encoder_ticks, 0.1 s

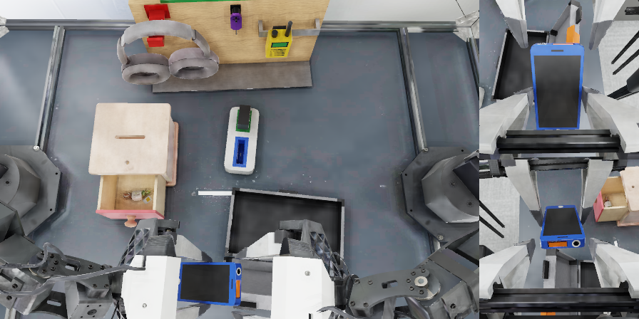R joints 32 -3 6 -39 49 54, -177 -16 312, 5 78 -63, 100 -6 0, 62. L joints -32 -6 13 36 45 -48, -175 39 276, -2 -74 -67, -100 3 0, 52. Camera -163 -9 792, 30 -1 -96, 0 -100 1
2416,2016,2114,1601,2601,2659,62,1686,1980,2197,2454,2557,1500,52

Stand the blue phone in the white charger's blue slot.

2424,2009,2117,1602,2602,2655,62,1678,1979,2198,2452,2558,1498,36
